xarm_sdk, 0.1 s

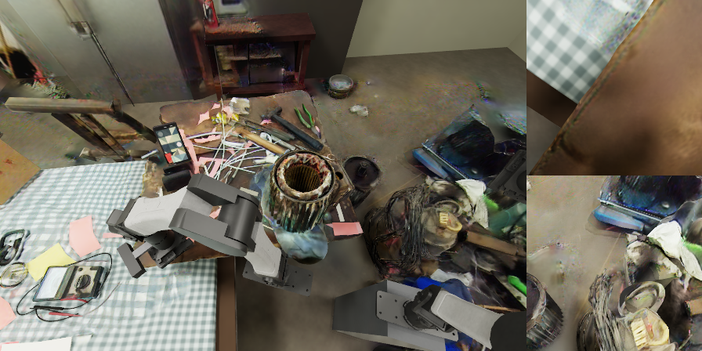R 310 -308 211, 70 -27 -66, -36 -93 1, 46. L 21 481 24, -1 -2 -100, 53 85 -2, 49. Camera -122 191 728, 51 15 -84, 27 -96 -1
right.set_servo_cartesian([309.7, -307.9, 210.7, 179.3, -48.9, -20.4])
right.set_gripper_position(533)
left.set_servo_cartesian([20.8, 480.7, 24.4, -178.8, 0.3, 148.1])
left.set_gripper_position(567)

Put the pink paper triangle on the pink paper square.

right.set_servo_cartesian([309.5, -307.7, 210.7, 179.3, -48.9, -20.4])
right.set_gripper_position(534)
left.set_servo_cartesian([21.5, 482.1, 16.4, -178.9, -0.1, 147.1])
left.set_gripper_position(578)
